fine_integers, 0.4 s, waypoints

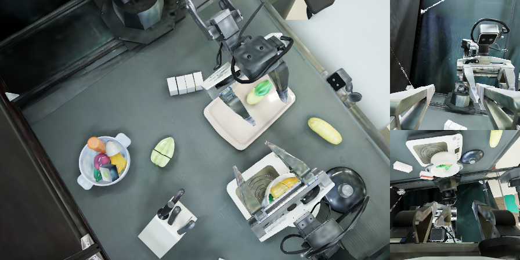R -30 -20 249, -7 86 -50, -99 1 14, 60. L 49 38 270, 7 -96 25, -99 -4 15, 60. Camera 161 26 758, -12 -17 -98, -82 57 0
-3012,-2044,24874,-15521,16892,10346,5980,4934,3784,27042,11193,-8859,12533,5980

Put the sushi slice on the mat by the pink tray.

-213,-3414,23390,-16141,17059,8936,3090,4934,3784,27042,11193,-8859,12533,5980
